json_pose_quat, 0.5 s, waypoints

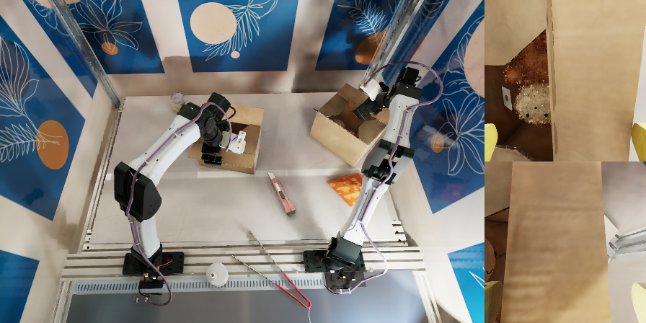R 566 -482 167, 62 25 -74, 65 -69 32, 89. L 343 66 195, 18 -22 -96, -95 22 -23, 92. Camera -169 -5 998, 50 0 -87, -1 -100 -1
{"right": {"position": [0.566, -0.482, 0.167], "rotation": [0.022, 0.845, 0.395, 0.359], "gripper": 0.089}, "left": {"position": [0.343, 0.066, 0.195], "rotation": [0.003, -0.609, 0.780, -0.146], "gripper": 0.092}}

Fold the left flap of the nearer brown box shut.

{"right": {"position": [0.548, -0.458, 0.141], "rotation": [-0.052, 0.861, 0.380, 0.335], "gripper": 0.090}, "left": {"position": [0.362, 0.067, 0.192], "rotation": [0.006, -0.610, 0.780, -0.142]}}
